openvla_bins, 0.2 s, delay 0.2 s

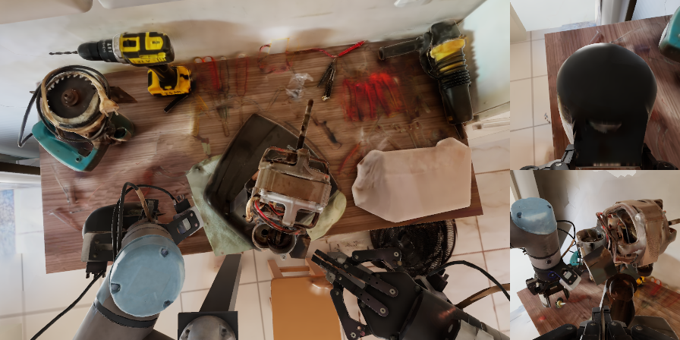R 96 127 371, -76 -41 51, 56 -81 19, 4. L -235 128 564, -39 4 92, 8 -99 8, 67. Camera 745, 0 -10 -99

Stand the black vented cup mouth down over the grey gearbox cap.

128 128 127 128 128 128 1 128 128 128 128 127 129 80
